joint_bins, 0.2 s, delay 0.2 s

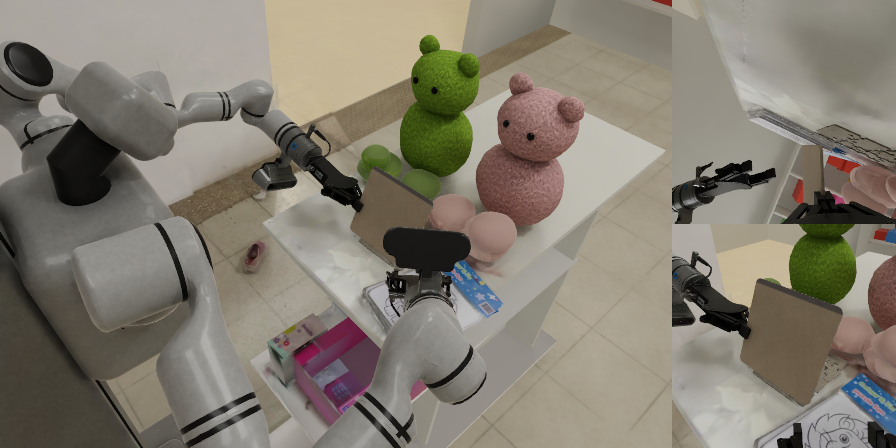R joints -9 72 -74 -106 -77 -66 135, 352 -264 96, 56 56 -61, 71 -71 0, 61. L joints -56 -108 91 25 61 81 -279, 406 -68 75, 2 -99 -17, 90 9 -42, 3. Camera -70 -580 726, 45 55 -71, 77 -64 0

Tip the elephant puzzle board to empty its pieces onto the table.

128 128 128 128 128 128 128 254 127 128 125 127 131 129 182 0
